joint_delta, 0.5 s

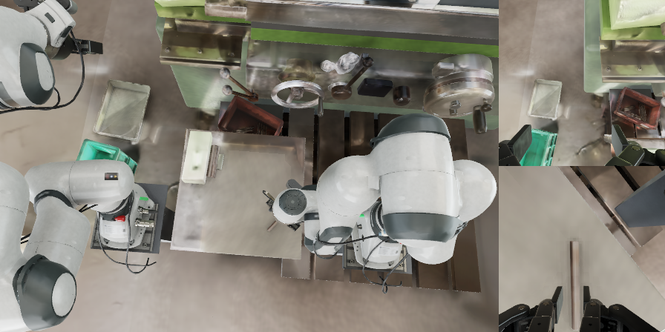R joints 90 16 0 -166 -4 181 134, -1 -108 45, 1 -2 -100, -65 -76 1, 27. L joints 7 -63 3 -162 -2 127 10, 352 480 463, 48 0 -88, 0 -100 0, 89. Camera -140 7 1242, 26 1 -97, 8 -100 1

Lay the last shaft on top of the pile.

R513554491510499554496499 L500500500500500500500501
